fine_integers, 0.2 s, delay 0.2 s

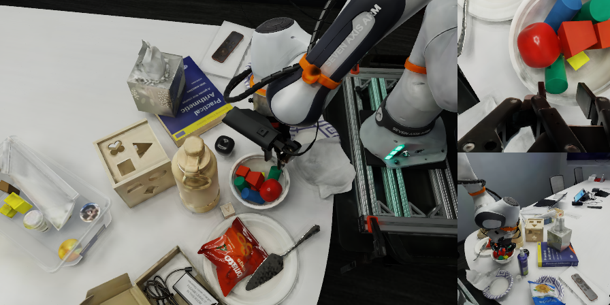R 306 109 93, -11 32 -94, 68 -66 -30, 40. Camera 398 478 848, 2 -45 -89, -100 -5 0
30571,10851,9321,-25902,-10595,-275,3990

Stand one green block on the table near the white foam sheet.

30582,10959,8977,-25892,-10590,-232,3966
